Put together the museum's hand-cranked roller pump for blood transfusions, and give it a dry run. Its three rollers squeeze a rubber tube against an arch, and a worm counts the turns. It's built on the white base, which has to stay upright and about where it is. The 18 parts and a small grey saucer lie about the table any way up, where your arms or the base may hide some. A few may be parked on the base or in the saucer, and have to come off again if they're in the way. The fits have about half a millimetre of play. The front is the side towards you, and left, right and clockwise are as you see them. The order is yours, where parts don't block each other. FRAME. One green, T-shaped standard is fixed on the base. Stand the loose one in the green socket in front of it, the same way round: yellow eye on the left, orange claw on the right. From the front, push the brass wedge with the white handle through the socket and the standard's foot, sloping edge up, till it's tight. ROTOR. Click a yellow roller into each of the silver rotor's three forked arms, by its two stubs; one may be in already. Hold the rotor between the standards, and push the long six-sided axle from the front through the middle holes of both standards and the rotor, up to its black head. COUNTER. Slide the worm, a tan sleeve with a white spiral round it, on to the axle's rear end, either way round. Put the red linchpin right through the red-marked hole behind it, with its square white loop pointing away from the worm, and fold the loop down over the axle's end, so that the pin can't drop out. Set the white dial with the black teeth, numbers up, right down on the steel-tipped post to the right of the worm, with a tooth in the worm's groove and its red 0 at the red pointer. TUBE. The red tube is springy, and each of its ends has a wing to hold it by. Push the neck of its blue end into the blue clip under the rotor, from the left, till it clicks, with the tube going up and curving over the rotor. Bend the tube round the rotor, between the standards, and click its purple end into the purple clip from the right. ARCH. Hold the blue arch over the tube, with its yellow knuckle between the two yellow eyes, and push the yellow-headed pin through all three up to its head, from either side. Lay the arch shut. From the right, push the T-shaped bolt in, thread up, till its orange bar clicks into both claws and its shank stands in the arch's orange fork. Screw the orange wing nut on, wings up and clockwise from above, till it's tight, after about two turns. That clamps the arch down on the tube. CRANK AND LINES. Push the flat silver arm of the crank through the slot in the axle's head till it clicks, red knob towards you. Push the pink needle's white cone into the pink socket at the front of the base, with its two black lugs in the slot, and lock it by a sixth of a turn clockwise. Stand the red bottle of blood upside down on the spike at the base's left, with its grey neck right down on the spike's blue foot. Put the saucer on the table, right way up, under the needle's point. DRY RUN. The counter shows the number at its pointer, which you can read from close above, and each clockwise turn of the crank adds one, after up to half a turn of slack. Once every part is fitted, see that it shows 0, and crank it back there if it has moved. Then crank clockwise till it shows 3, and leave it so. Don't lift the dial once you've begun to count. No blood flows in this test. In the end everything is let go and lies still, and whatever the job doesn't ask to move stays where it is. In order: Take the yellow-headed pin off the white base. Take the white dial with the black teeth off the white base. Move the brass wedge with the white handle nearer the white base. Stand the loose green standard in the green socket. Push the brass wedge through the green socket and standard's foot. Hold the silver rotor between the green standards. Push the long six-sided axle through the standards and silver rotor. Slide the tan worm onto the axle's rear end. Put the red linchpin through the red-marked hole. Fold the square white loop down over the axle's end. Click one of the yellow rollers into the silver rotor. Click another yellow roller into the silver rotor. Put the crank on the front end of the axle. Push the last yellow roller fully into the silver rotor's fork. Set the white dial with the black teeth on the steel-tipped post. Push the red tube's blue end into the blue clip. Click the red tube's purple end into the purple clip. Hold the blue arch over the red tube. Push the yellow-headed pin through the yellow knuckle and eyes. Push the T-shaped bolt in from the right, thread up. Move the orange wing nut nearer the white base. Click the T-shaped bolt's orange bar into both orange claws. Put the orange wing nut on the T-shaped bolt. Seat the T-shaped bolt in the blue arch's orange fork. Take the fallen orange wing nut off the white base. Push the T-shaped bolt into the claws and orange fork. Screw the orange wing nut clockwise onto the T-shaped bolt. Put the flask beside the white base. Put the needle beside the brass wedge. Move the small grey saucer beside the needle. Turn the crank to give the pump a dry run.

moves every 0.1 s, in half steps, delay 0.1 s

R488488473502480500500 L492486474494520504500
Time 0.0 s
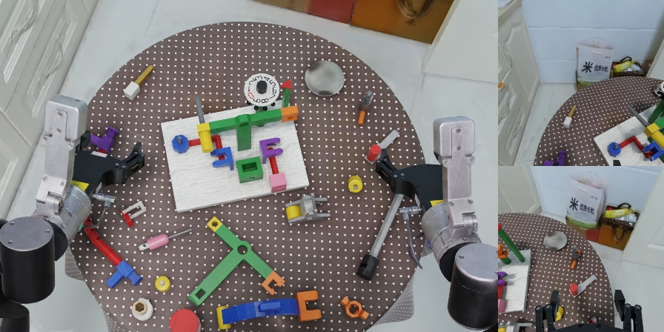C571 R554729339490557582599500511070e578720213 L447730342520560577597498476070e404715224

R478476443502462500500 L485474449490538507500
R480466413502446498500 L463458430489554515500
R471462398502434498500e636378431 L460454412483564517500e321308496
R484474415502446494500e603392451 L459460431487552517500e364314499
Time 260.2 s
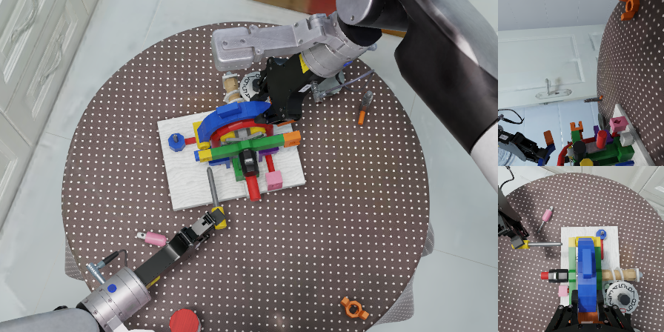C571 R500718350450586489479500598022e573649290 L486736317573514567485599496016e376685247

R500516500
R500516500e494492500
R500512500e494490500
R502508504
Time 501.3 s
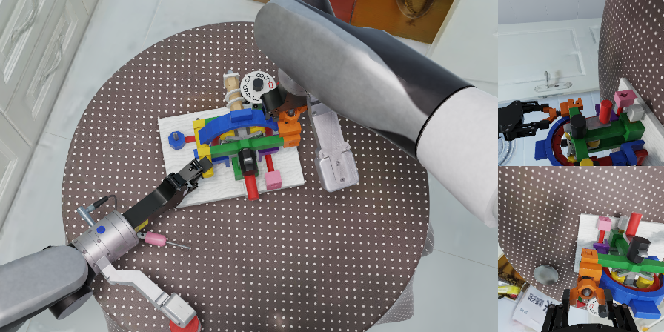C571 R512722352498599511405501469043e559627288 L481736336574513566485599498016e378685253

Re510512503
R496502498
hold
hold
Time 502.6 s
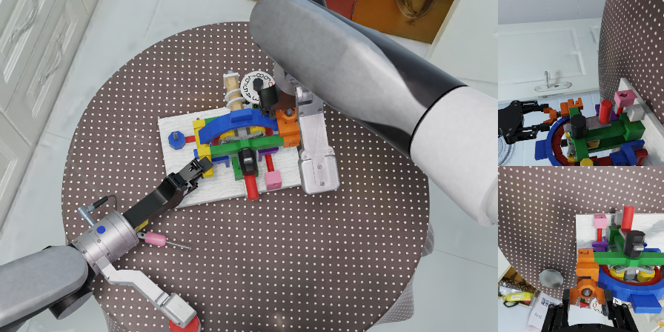C571 R512722352501599511402503483043e558628288 L481736336574513566485599498016e378685253

R496504496500528504490
R498502498500528502490
R500500498500528500490
R500502498500528498490
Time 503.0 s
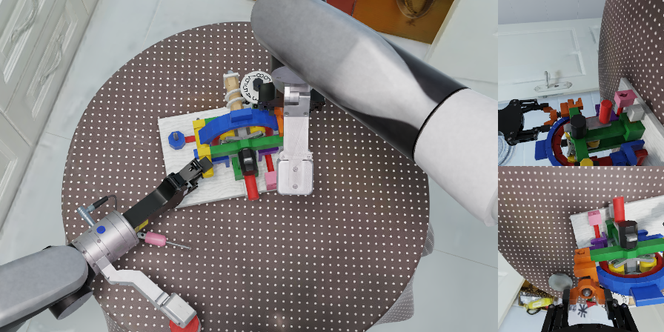C571 R511722352502599512400501503043e560630289 L481736336574513566485599498016e378685253

R500502498500528498490
R500502498500528498490
R500502498500526500490
R500502500500526500490
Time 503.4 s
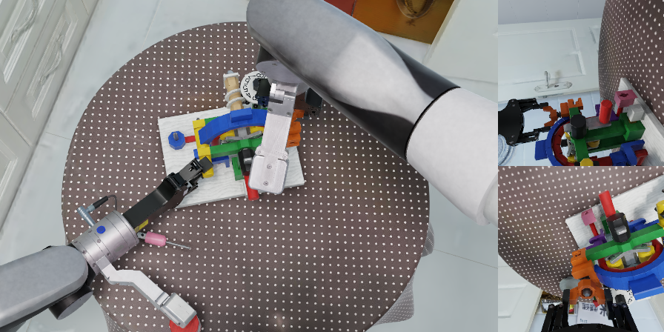C571 R511722352504599511403501524043e558630289 L481736336574513566485599498016e378685253

R502502500500528498490
R500502498500528498490
R500502498500528500490
R500502498500528500490
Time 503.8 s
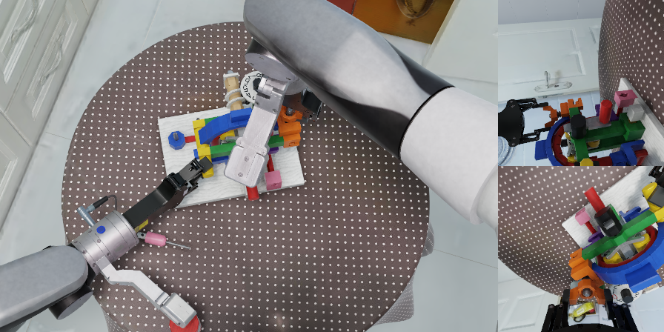C571 R511722352507599510410501544043e557630289 L481736336574513566485599498016e378685253

R500502498500528500490
R498502498500528500490
R498502498500528498490
R498502498500526498490
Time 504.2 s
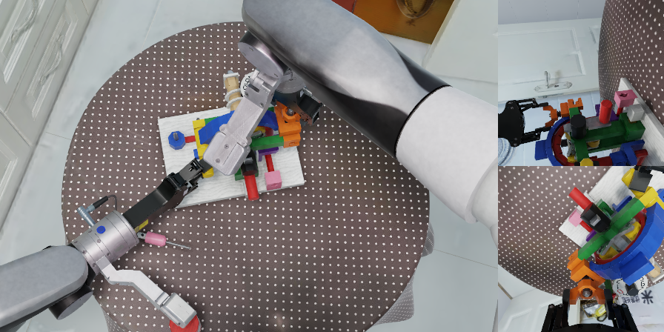C571 R512722352508599509421501562043e556631290 L481736336574513566485599498016e378685253

R498502498500526500490
R498502498500528500490
R498502496500528500490
R498502496500528500490
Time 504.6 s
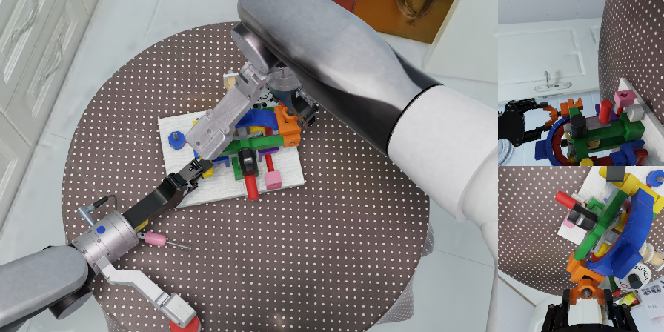C571 R512722352510599508433501575043e554632290 L481736336574513566485599498016e378685253

R498502498500528500490
R498502498500528500490
R498502496498528500490
R498502496498528500490
